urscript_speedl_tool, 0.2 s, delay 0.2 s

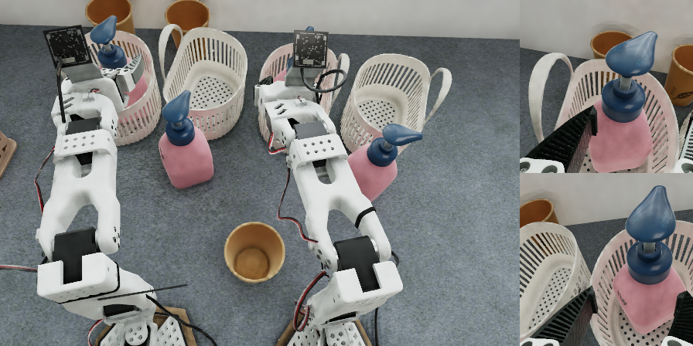R 57 414 337, -16 49 86, 99 11 11, 58. L -183 410 345, -20 39 90, 97 -5 24, 58. Camera 553, 6 90 42, 100 -6 0

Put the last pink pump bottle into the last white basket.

speedl(in_tool([-0.005, 0.054, -0.127, -0.16, 0.01, 0.09]), a=5) # right
rq_move(124) # right
speedl(in_tool([0.024, 0.039, -0.108, -0.15, 0.00, 0.02]), a=5) # left
rq_move(124) # left
